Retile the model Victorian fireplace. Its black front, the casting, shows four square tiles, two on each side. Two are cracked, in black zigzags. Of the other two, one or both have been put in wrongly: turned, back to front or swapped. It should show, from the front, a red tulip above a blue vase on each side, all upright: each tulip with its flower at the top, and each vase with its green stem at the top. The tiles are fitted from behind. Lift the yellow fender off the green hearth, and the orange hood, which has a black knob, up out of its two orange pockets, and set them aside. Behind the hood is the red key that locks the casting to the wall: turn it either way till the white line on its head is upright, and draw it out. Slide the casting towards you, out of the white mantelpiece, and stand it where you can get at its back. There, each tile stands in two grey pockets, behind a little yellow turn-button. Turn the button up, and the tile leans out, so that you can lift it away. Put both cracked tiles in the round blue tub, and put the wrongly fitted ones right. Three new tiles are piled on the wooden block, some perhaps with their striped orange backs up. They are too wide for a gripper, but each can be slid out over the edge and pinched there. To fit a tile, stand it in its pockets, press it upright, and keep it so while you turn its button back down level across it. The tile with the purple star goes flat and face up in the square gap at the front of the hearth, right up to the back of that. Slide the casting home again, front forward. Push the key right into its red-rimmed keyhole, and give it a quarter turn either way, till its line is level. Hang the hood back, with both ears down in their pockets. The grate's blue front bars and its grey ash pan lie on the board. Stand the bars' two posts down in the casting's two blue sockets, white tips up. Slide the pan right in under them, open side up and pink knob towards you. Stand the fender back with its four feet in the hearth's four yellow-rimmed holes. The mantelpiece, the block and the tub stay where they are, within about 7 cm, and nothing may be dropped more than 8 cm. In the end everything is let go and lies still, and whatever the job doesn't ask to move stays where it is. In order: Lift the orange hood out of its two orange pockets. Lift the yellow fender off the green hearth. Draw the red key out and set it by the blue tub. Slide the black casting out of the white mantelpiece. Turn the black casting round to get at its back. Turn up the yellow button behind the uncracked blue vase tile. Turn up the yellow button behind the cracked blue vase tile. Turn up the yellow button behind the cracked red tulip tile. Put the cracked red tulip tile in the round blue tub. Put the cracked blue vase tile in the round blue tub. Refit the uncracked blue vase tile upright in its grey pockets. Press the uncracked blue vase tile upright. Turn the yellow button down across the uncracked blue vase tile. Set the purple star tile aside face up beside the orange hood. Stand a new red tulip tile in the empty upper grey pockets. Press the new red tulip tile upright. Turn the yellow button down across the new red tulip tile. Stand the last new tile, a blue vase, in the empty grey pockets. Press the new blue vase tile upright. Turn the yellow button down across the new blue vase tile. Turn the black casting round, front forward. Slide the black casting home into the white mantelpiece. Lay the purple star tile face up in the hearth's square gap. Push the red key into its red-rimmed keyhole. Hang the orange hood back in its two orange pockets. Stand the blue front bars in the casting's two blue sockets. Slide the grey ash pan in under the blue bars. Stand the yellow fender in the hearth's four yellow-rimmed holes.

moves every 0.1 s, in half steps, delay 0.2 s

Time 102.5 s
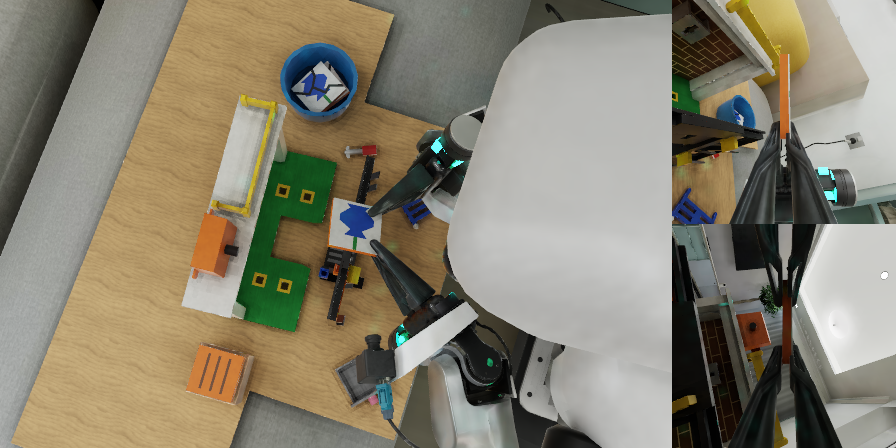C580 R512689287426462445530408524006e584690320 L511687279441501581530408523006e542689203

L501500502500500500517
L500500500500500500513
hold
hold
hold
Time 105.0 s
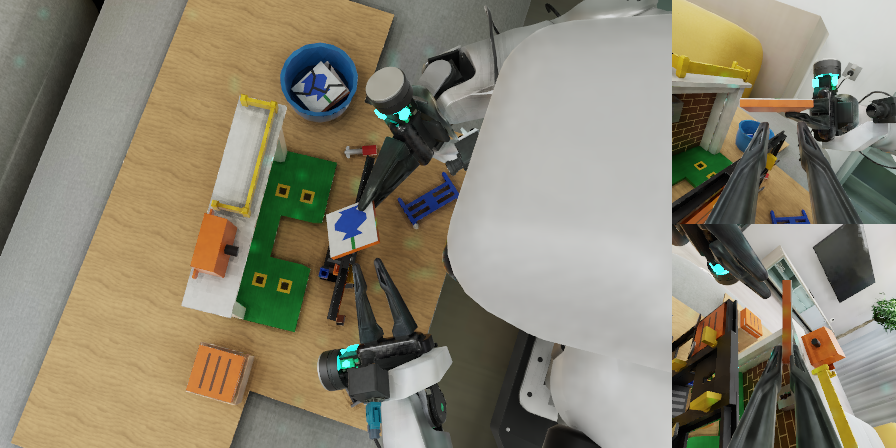C580 R511688289443499418454418533006e577684332 L510686275473476593588456514021e530682196

R496496502494480470495 L493500499495512535500
R496498502495480472495e468476522 L491502499495512535500
R498498501495480472495e464472524 L491502499495514535500
R497498503496478471495 L491502499495512535500
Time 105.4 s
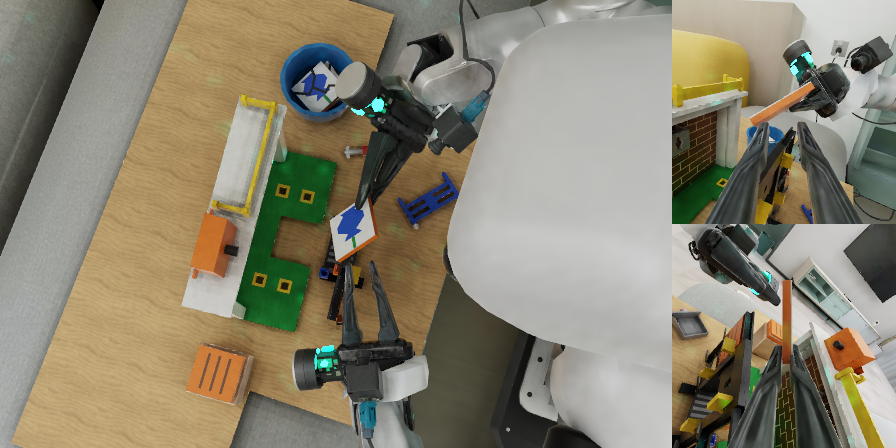C580 R510687289459506409430435528006e571681335 L509687274490475596599485506021e525680196

R496496502496478469495 L492502497496512536500
R497496499497488484495 L492502497494512537500
L491502499493512535500
L493502499495512535500
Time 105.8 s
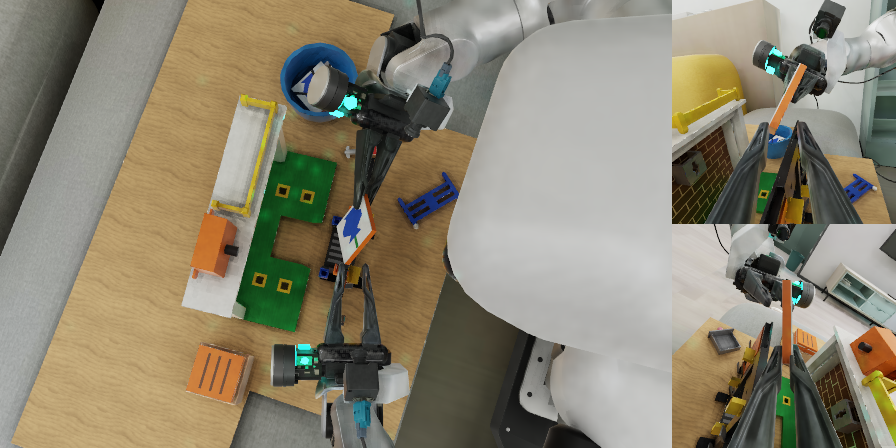C580 R510687290474509404415451519006e564677338 L508687274504477597600509498021e522678197

Re493480514 L493502499495512535500
Re490476517 L492502497495514535500
L490500498495514535500
L494500502496506521500
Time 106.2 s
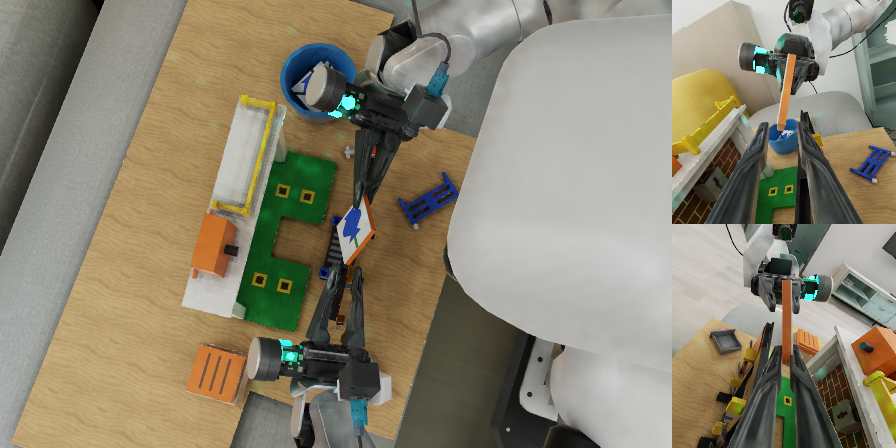C580 R510687290475509404414452518006e563674340 L506688274520485597592537487021e518676199

L499500507e502508506
Re491482510 L504500509e507510506
Re489478511 L504498509
L503498507
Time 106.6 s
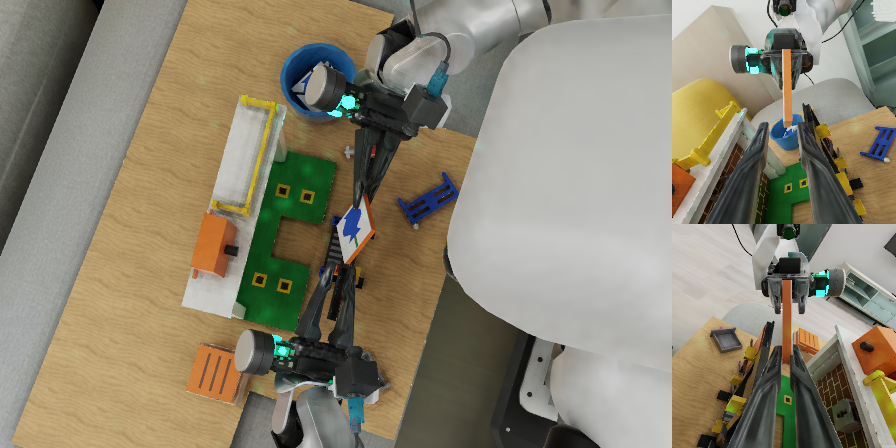C580 R510687290475509404414452518006e562672341 L505688274526490596586548482021e516676200

L502498506
L502498506
L501498508
Re492484508 L501498508
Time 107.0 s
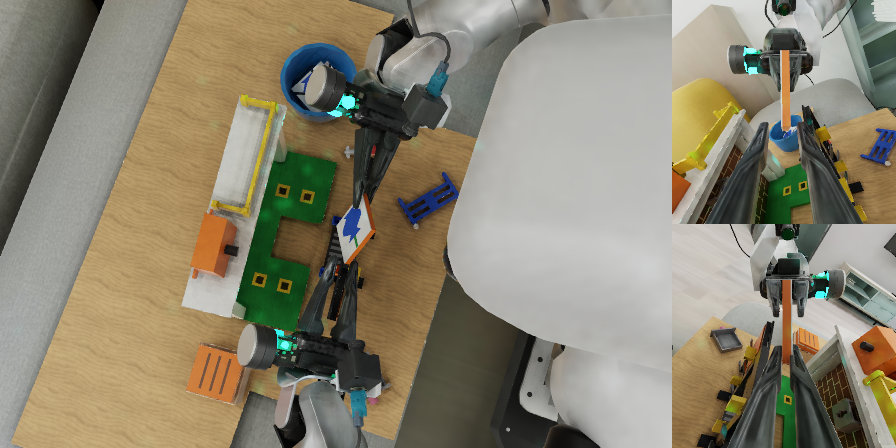C580 R510687290475510404414452518006e561670342 L506688276526490596586548482021e516676201

Re491480508 L502498506
L502498506
L502498506
L502498506
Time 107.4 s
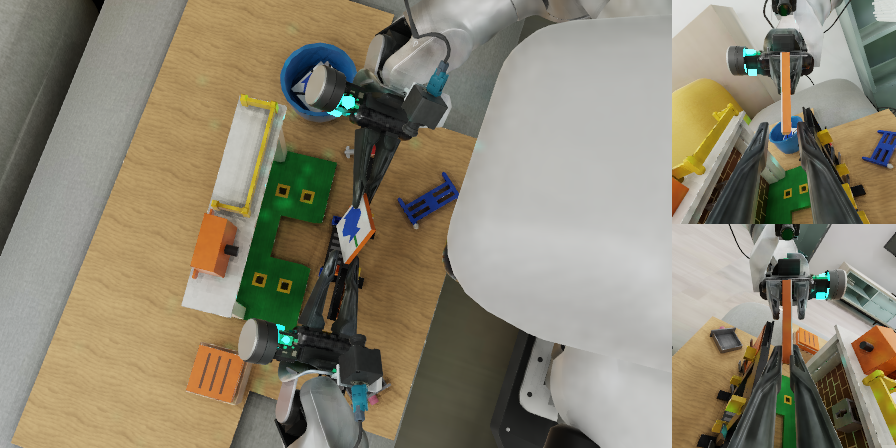C580 R510687290475510404414452518006e560668343 L506688277526490596586548482021e516677202

L502498506
L503498507
L502498506
Re493488505
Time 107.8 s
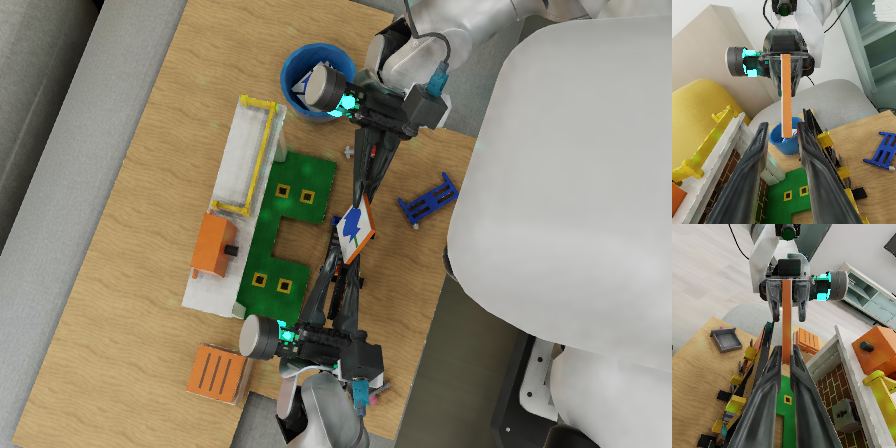C580 R510687290475510404414452518006e560667343 L506687278526490596586548482021e516677202

Re493488505
hold
hold
hold
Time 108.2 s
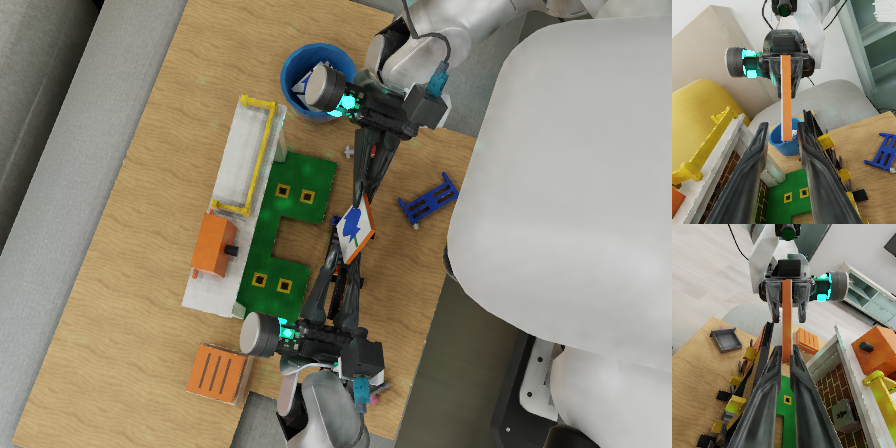C580 R510687290475510404414452518006e559666344 L507687278526490596586548482021e516677202

L500502500502500499478
L499502498504500498478
L499502498502500499491
L499502498500500500495
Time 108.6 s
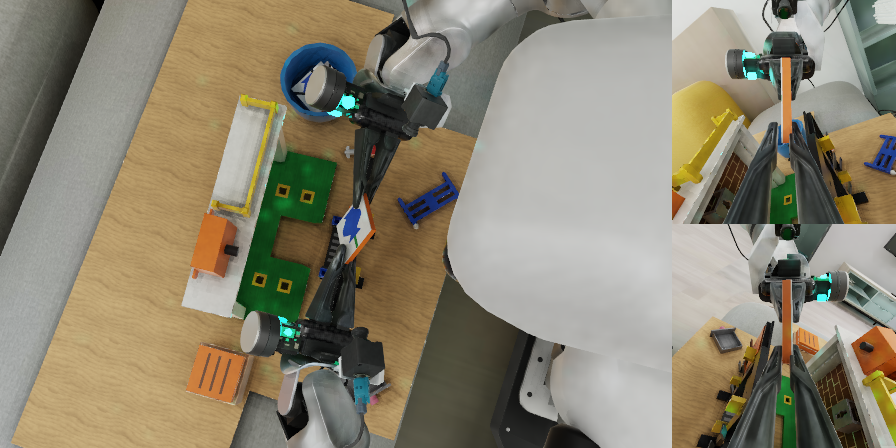C580 R510687290475510404414452518006e559666344 L507687278526489596586548482008e516677203

L499502498500500500495
L499502498500498500495
R498500501500500500514
R498500501500502500507
hold
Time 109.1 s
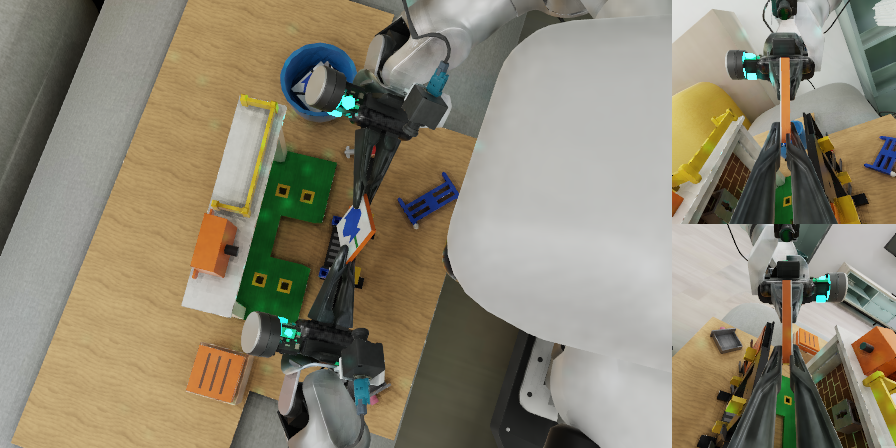C580 R510687290475510404414452518007e559666344 L507687278526488596586548483006e516678203

hold
hold
hold
hold
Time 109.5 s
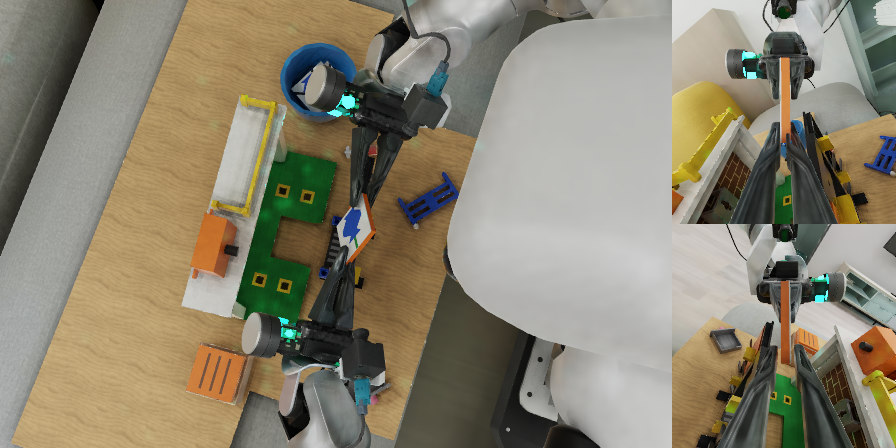C580 R510686290475510404414452518012e559666344 L507687278526488596586548483006e516678203

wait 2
R505500511
R507498521
R509500520 L504502490497500499495
R509502520502504499500 L509504481496498500495
R511508506502512499500 L510506476496498500495
R515510489502518499500 L511506476496498500495
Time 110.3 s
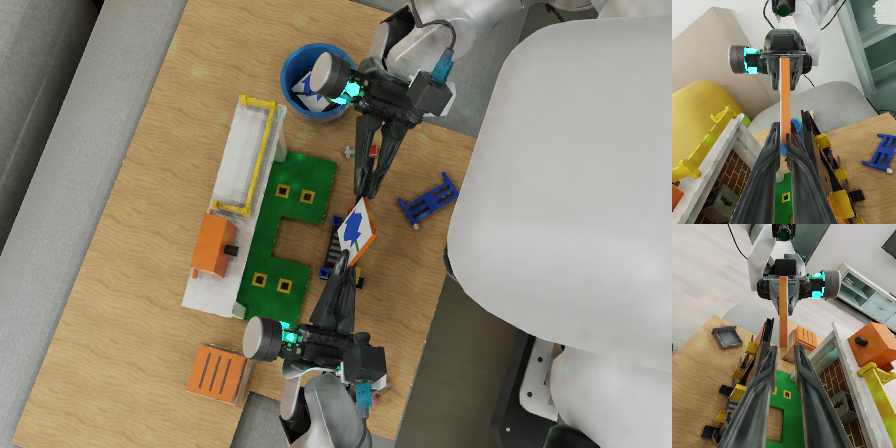C580 R511686293474510404414452519012e561665345 L507688277525489596586548483006e517677201

R517512484503518497500 L513506475496498500495
R516512487503516497500 L511506476496498500495
R514514487503516497500 L510508476494496500495
R512516486503518497500 L510510478492496501495
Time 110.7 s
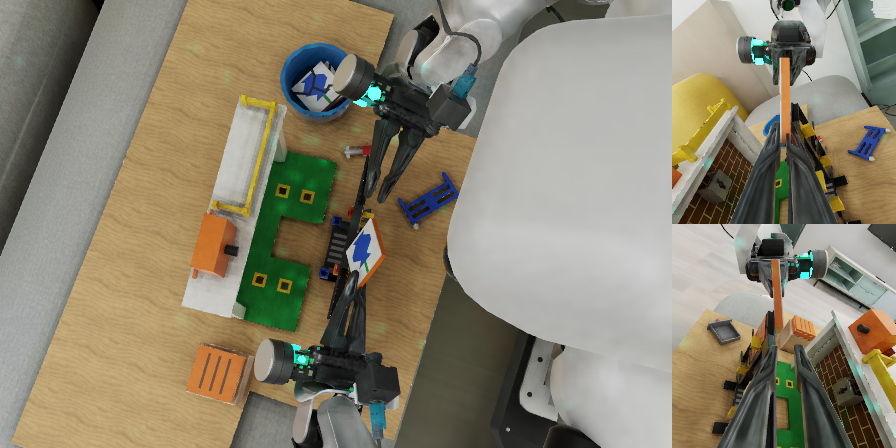C580 R513688292463512408416452527012e566665346 L509689272524492597586547483006e519675197

R511518485501518497500 L510512478487496501495
R509518485501516497500 L508514479485494500495
R507520486503516497500 L507518480485492500495
R507520486503516497500 L507520482485490500495
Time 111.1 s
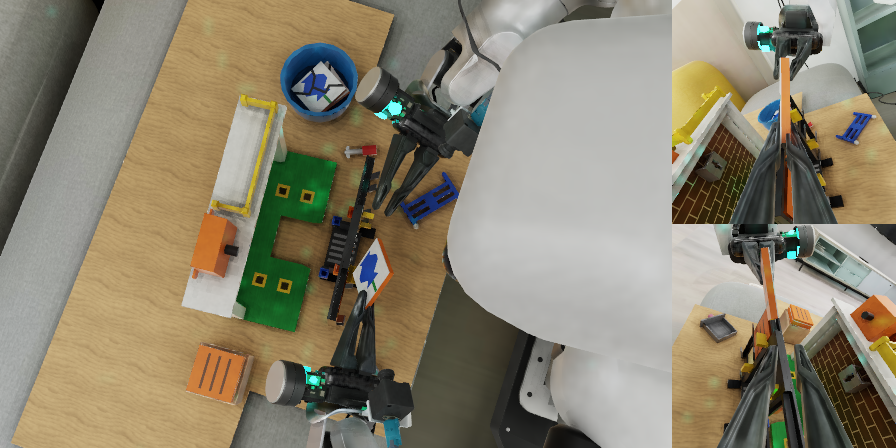C580 R515691289451514414420453538012e569666346 L511691268521499598587547482006e521672192

R507522486501514497500 L508520483483490501495
R505522487502514499500 L508522483480492500495
R503522488504516498500 L506524484480490500495
R503522488501516497500 L506524484480490500495
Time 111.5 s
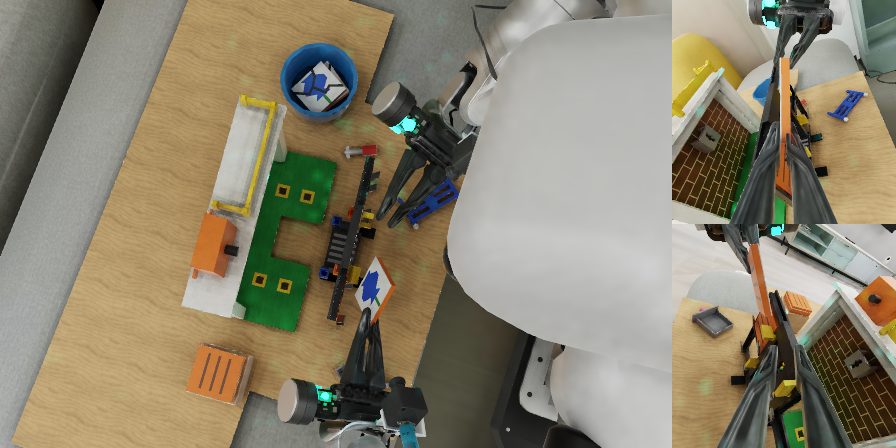C580 R516695287441517421425453547012e571669345 L512695264513511598587545483006e523669188

R503524488501514497500 L507524486480490498495
R502524488503514497500 L507524486478490499495
R500524489501514497500 L507524486478490500495
R499526492502512499500 L507524486478490500495
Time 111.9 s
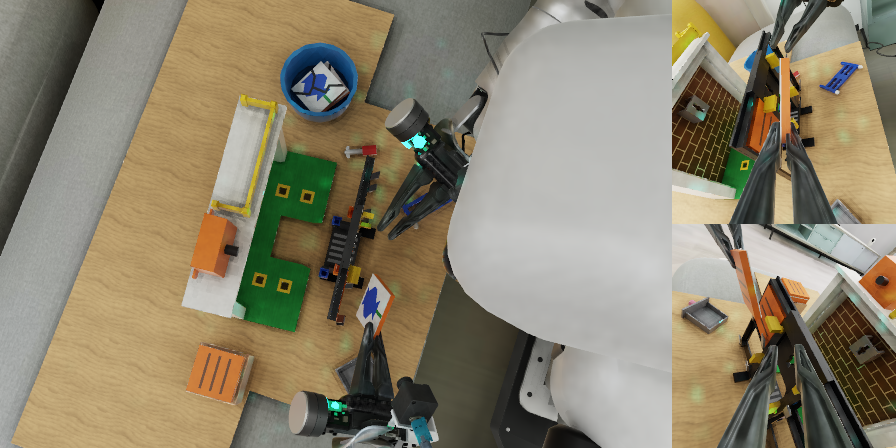C580 R517700285431519430431453555012e572673342 L513701260504529596589543483006e524667185

R499526492504512498500 L505526487478490500495
R497524493503514497500 L506526489478488500495
R497524493501512497500 L505526491478488499495
R497524493502510499500 L504526494478490499495
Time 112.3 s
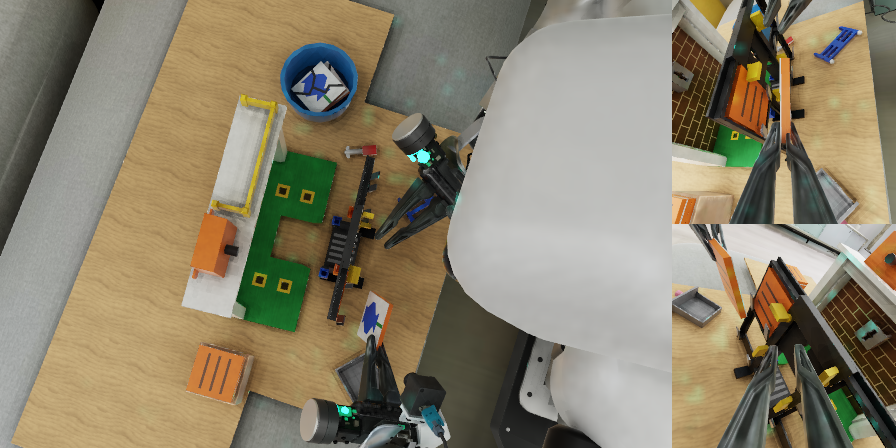C580 R516705283424521438437453562012e572677339 L514706257496544590590541484006e525666184

R498516494502506499500 L504516498487494499495
R498514496502506499500 L500512504489494500495
R497518497502508499500 L497516508487492501495
R498516494502506499500 L498512510491494499495
